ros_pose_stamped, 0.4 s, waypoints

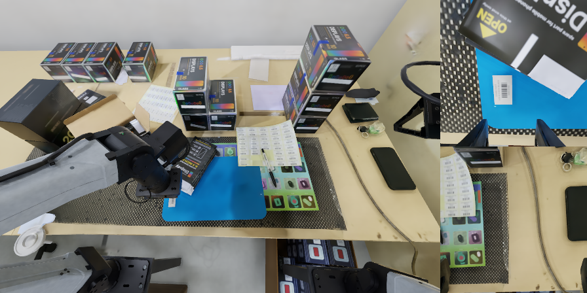R 274 -358 297, 44 1 -90, -1 -100 -1, 98. L 202 173 75, 2 -1 -100, 8 -100 1, 35. Camera 61 11 560, 52 4 -85, 4 -100 -2
right_pose: {position: {x: 0.2739, y: -0.3576, z: 0.2973}, orientation: {x: -0.974, y: 0.004, z: -0.226, w: 0.004}}
right_gripper: {position: 0.0981}
left_pose: {position: {x: 0.2016, y: 0.1730, z: 0.0751}, orientation: {x: 0.999, y: 0.039, z: 0.011, w: 0.003}}
left_gripper: {position: 0.0351}

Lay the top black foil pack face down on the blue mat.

right_pose: {position: {x: 0.2739, y: -0.3575, z: 0.2974}, orientation: {x: -0.974, y: 0.004, z: -0.226, w: 0.004}}
right_gripper: {position: 0.0982}
left_pose: {position: {x: 0.1923, y: 0.1788, z: 0.0847}, orientation: {x: 0.999, y: 0.038, z: -0.003, w: -0.003}}
left_gripper: {position: 0.0361}
